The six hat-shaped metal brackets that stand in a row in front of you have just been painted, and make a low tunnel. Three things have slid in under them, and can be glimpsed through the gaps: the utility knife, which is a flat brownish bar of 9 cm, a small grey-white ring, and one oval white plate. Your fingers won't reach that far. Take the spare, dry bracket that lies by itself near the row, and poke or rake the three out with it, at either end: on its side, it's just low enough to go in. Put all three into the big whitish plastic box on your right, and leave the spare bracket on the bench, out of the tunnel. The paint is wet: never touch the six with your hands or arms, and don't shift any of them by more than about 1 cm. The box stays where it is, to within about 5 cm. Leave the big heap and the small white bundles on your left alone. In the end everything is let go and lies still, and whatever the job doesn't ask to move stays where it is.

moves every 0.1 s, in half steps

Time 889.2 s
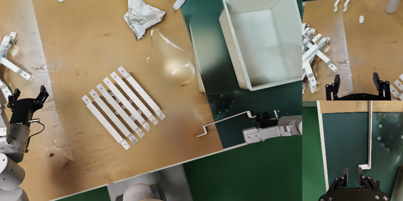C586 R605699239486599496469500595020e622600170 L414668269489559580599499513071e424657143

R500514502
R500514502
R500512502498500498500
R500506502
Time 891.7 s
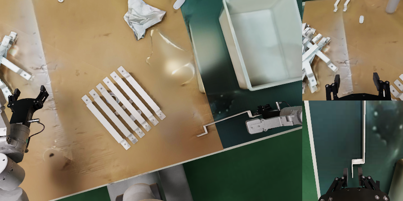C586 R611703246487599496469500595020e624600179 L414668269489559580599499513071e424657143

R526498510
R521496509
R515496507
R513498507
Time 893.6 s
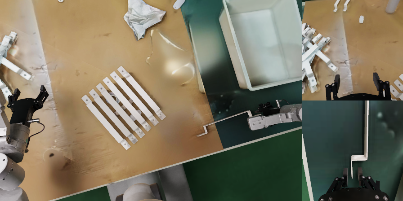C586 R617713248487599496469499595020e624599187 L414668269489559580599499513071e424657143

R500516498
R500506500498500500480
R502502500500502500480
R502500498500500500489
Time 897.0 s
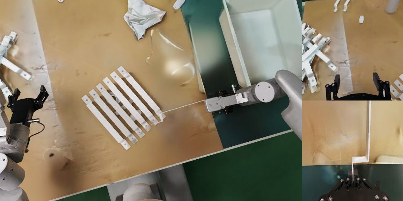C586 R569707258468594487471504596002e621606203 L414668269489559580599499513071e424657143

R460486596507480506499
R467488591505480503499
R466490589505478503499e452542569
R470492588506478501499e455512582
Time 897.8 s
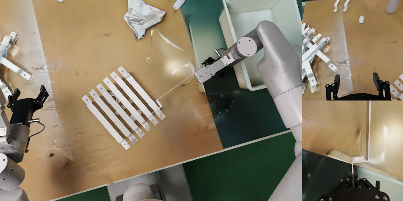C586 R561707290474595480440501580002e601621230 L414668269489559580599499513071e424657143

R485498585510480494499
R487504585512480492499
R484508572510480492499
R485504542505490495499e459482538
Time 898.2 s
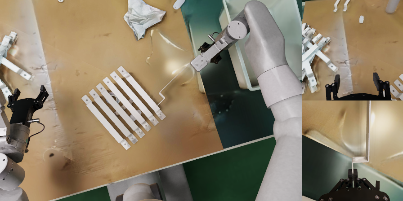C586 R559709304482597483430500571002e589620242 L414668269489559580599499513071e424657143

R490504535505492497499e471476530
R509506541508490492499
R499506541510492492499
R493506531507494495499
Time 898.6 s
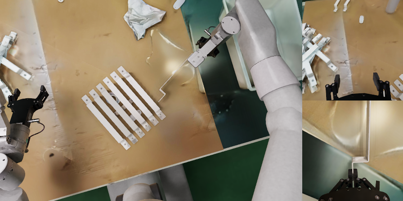C586 R559711310487598487425499567002e583618246 L414668269489559580599499513071e424657143

R497506524505494497499
R498504520503496497499
R497502512e485486513
R498504510502498498499e489486512
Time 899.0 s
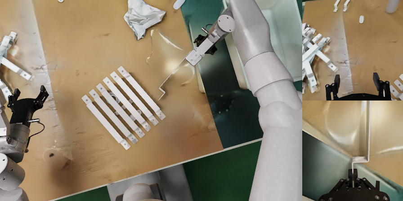C586 R558712313489599488424499565002e578617249 L414668269489559580599499513071e424657143

R508504512503498497499
R502508509502498498499
R500510508
R501508506
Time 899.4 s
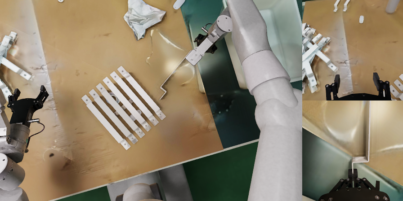C586 R558714314490599489423499564002e576617250 L414668269489559580599499513071e424657143

R499504504500500498514
R500500502500500498507
R502498502500500498505
hold
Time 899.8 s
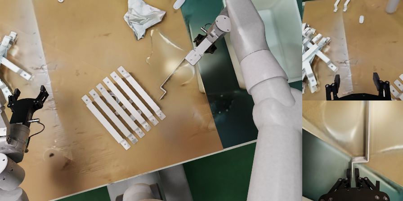C586 R558714315491599489423500563008e575617250 L414668269489559580599499513071e424657143

hold
hold
hold
R502500500500500500492
R500500500500500500492
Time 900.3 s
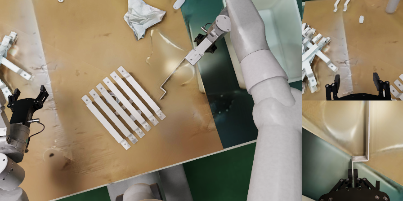C586 R559714315491599489423500564002e575617250 L414668269489559580599499513071e424657143

hold
hold
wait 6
R495494493502500498499
R491490486505502497499
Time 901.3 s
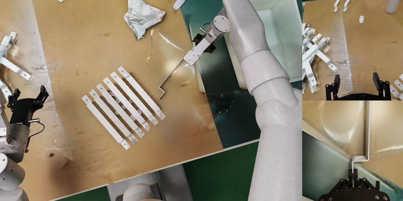C586 R557713314492599490423500564002e577617249 L414668269489559580599499513071e424657143

R479494465
R466498451502504498499
R453502444
R455502443
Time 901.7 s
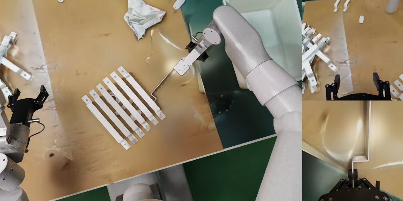C586 R549713306493599492424499565002e587616245 L414668269489559580599499513071e424657143

R475502464e517484496
R474502470500502500499e512482501
R466496470
R450498458502498498499
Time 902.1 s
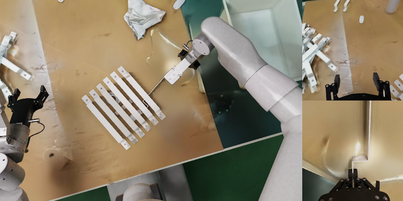C586 R541713298493600493425499566002e589614245 L414668269489559580599499513071e424657143

R451502454
R453504455500500498499
R452504457500500498499
R451504454502500498499e492494507
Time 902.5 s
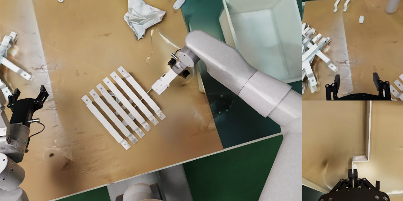C586 R531713290494600494425499567002e589614244 L414668269489559580599499513071e424657143

R450504450502502498499e492492508
R457500452503504497499
R463498447500506498499
R466500441500508498499
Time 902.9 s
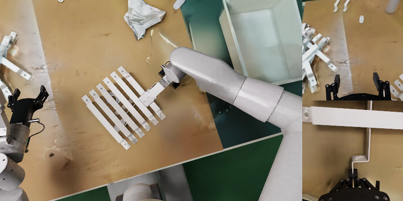C586 R523713280496600496428500570002e588614245 L414668269489559580599499513071e424657143

R472504443500508498499
R482504461
R485504468500504500499
R484502472500506500499e497492505
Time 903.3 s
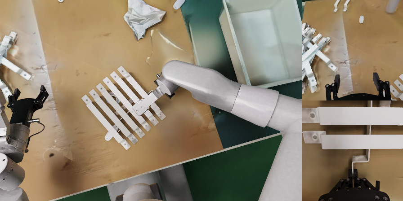C586 R519713272496600497432500573002e588615245 L414668269489559580599499513071e424657143

R484504470e494492507
R487500483502502498499
R489500485
R492500490
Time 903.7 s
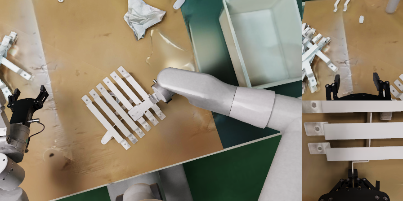C586 R516713268497600498433500574002e587614245 L414668269489559580599499513071e424657143

R496502491500502500499
R494502489
R493502486e494492507
R493502486500502500499e494490507
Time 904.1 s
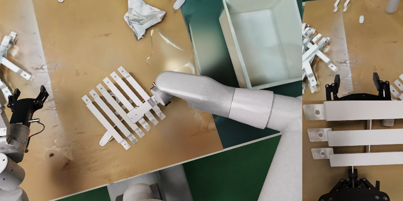C586 R515714266497600497434500575002e587614246 L414668269489559580599499513071e424657143

R493498492
R495498497
R497500497
hold
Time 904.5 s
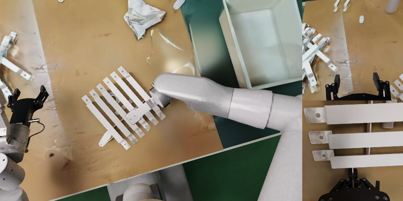C586 R515714265497600498435500576002e587613246 L414668269489559580599499513071e424657143

hold
R512500527500496500499
R529500554502490498499
R528498547502494498499
R531498546502496498499
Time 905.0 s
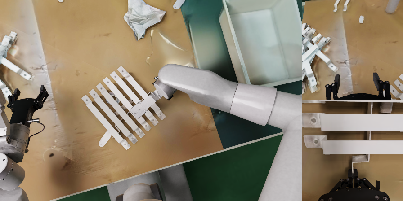C586 R518714272497600498431499572002e587612247 L414668269489559580599499513071e424657143

R534498557500492498499
R538498562503492497499
R540498560502494498499
R544500559500492498499
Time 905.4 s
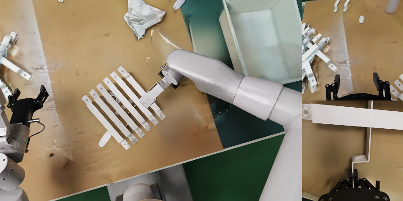C586 R525713283498600499426500567002e587610247 L414668269489559580599499513071e424657143

R548498560
R551498554
R559498550502500500499
R559498548
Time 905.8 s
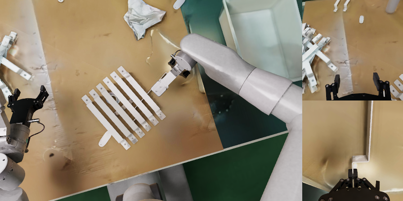C586 R535713293499600499424500565002e588609247 L414668269489559580599499513071e424657143

R559498548e506486501
R561498548e501486504
R561496548
R535496545503516497499
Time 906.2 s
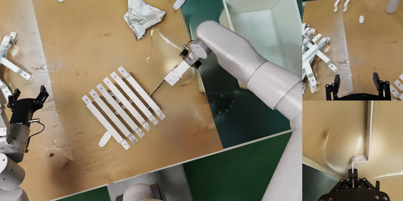C586 R546713302499600500426500567002e588607247 L414668269489559580599499513071e424657143

R511498543501530496499
R471498510500522500499
R450500477502510500499
R443504452
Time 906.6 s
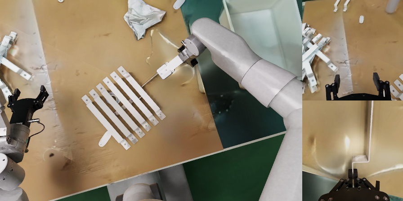C586 R542713304500600501435500576002e586608249 L414668269489559580599499513071e424657143

R447502453
R449502454
R448502456
R449502454
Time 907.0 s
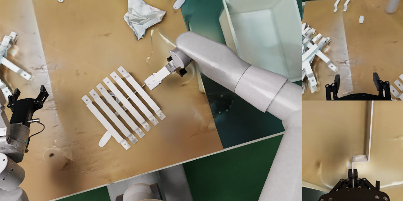C586 R530713294500600501436499576002e585608249 L414668269489559580599499513071e424657143

R449502454500498498499
R449502454
R447504451
R451504452
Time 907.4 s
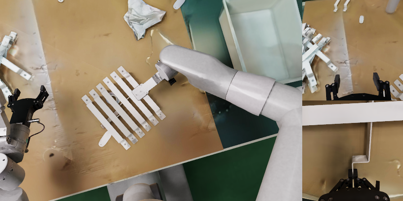C586 R520713285501600502435500576002e582610250 L414668269489559580599499513071e424657143

R454504457
R470502471
R475502474500500498499
R477502476e482496508
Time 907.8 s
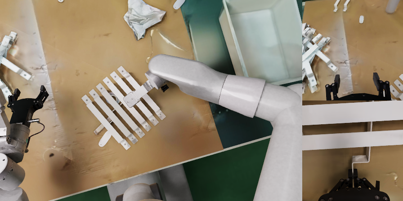C586 R514713279502600502436500577002e579611251 L414668269489559580599499513071e424657143

R475504476e481494510
R481500485
R484500488
R488500489
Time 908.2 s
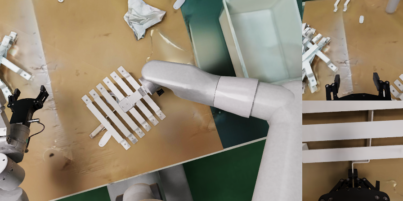C586 R510713276502600502435500576002e576610252 L414668269489559580599499513071e424657143

R490500492
R490502490
R488502489
R489502487500500498499
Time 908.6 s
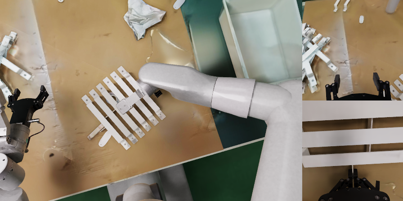C586 R508713275502600502436500576002e575611252 L414668269489559580599499513071e424657143

R492502492
R497502495
Re499492504
hold
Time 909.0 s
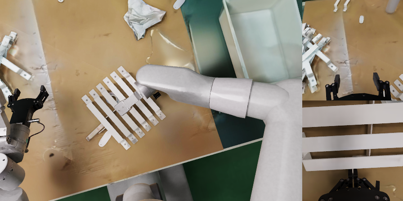C586 R508714274503600502435500576002e574611253 L414668269489559580599499513071e424657143

hold
hold
hold
hold
R522500519
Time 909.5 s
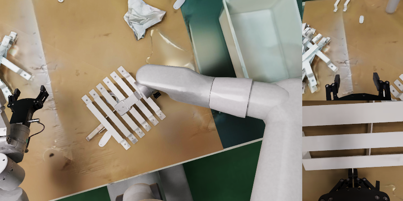C586 R508714274503600502435500576002e575610253 L414668269489559580599499513071e424657143

R545498539502498498499
R543498536
R544498534
R551500540
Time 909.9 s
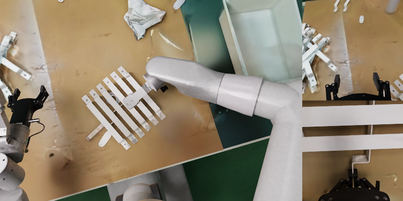C586 R516713281503600503434500575002e578608252 L414668269489559580599499513071e424657143

R556500545
R554500545502502498499
R557498548
R557498548
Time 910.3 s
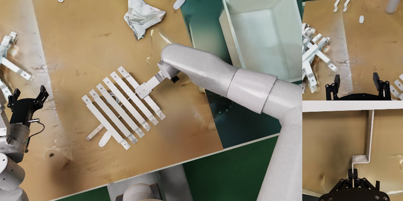C586 R526713290504600504434500575002e582606251 L414668269489559580599499513071e424657143

R557498548
R559498550
R557498548
R538498558502498498499
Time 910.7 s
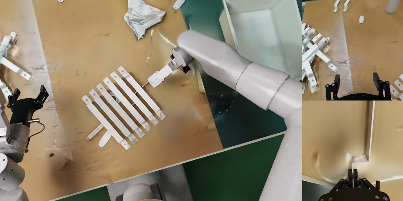C586 R536713300504600504434500575002e584605250 L414668269489559580599499513071e424657143

R520498568502492498499
R504498546502494498499
R480498536500492498499
R459500544498486500499
